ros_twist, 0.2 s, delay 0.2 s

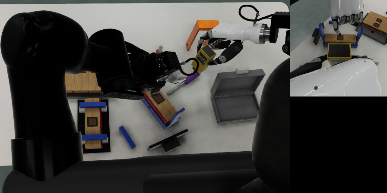R 430 -124 173, -45 62 -65, 81 59 0, 39, tips -36 116 223, -29 171 204, -40 120 159, -60 125 150, -80 130 142. L 353 -2 130, -17 1 -99, 54 -83 -10, 76, tips 35 97 227, 26 189 204, 41 123 159, 61 128 151, 82 134 144. Camera 5 181 879, 39 -16 -91, -6 -99 14

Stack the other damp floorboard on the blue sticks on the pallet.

right_twist: {linear: {x: 0.000, y: 0.000, z: 0.000}, angular: {x: 0.00, y: 0.00, z: 0.00}}
right_gripper: {position: 0.000}
right_thumb: {thumb_x: 0.000, thumb_y: 0.000, thumb_z: 0.000}
right_index: {index_x: 0.000, index_y: 0.000, index_z: 0.000}
right_middle: {middle_x: 0.000, middle_y: 0.000, middle_z: 0.000}
right_ring: {ring_x: 0.000, ring_y: 0.000, ring_z: 0.000}
right_little: {little_x: 0.000, little_y: 0.000, little_z: 0.000}
left_twist: {linear: {x: 0.001, y: 0.001, z: -0.056}, angular: {x: -0.01, y: 0.00, z: 0.01}}
left_gripper: {position: 0.075}
left_thumb: {thumb_x: 0.000, thumb_y: 0.000, thumb_z: 0.000}
left_index: {index_x: 0.000, index_y: 0.000, index_z: 0.000}
left_middle: {middle_x: 0.000, middle_y: 0.000, middle_z: 0.000}
left_ring: {ring_x: 0.000, ring_y: 0.000, ring_z: 0.000}
left_little: {little_x: 0.000, little_y: 0.000, little_z: 0.000}
